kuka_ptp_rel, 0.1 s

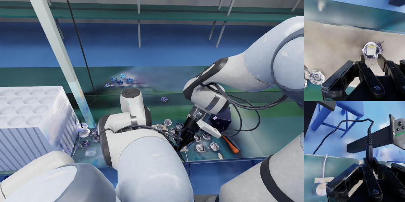R joints 13 2 -6 -153 38 113 -38, 243 -141 93, -55 51 -66, -6 77 64, 16. L joints 48 -51 -96 -151 -75 128 -2, 315 58 46, 1 -2 -100, -24 97 -2, 35. Camera -87 10 742, 71 -4 -70, -2 -100 4

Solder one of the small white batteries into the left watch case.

R: GRIP(0.0)
L: PTP_REL {A1 0.09, A2 -0.53, A3 -0.03, A4 0.10, A5 -0.18, A6 -0.63, A7 -9.30}
L: GRIP(35.2)
